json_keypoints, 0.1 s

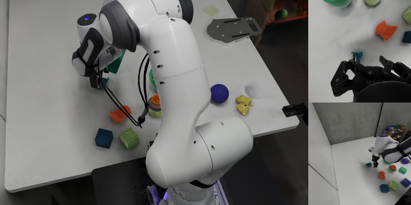R 586 182 105, 3 -3 -100, -87 49 -4, 88. Camera -293 183 1159, 56 -14 -82, -25 -97 0
{"arm": {"points": [582.6, 185.3, 224.7, 633.1, 155.3, 106.9, 539.1, 208.6, 102.7]}}

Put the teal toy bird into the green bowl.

{"arm": {"points": [613.4, 186.2, 218.0, 660.6, 160.2, 98.0, 565.9, 211.7, 98.0]}}
